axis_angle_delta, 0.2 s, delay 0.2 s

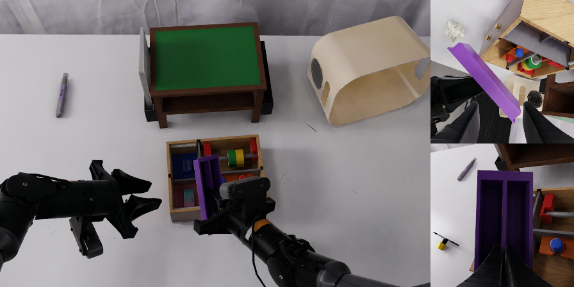R 301 15 140, 68 57 -47, 41 -82 -40, 3. L 281 132 187, 28 -75 -60, 84 50 -24, 36. Camera -9 8 972, 45 1 -89, 2 -100 0

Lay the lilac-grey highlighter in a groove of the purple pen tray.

right position: 3.1 2.3 -0.1; rotation: -0.43 0.90 0.06 19.0; gripper: 0.0
left position: -0.1 5.8 -2.3; rotation: 0.75 -0.58 -0.32 21.9; gripper: 3.8
